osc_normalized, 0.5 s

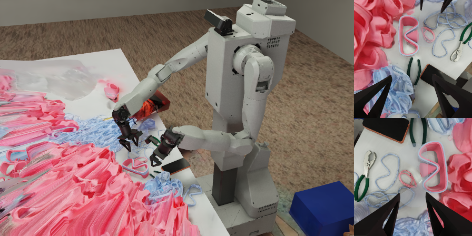R 609 8 99, -22 29 -93, 83 56 -2, 57. L 520 188 131, 28 -32 -90, -73 -68 1, 89. Camera 875 1506 1325, -27 -78 -56, -94 33 0

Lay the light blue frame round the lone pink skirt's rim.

[0.179, 0.244, -0.006, 0.008, -0.015, 0.171, -0.19, -0.287, 0.245, 0.072, 0.002, 0.001, 0.003, -1.00]
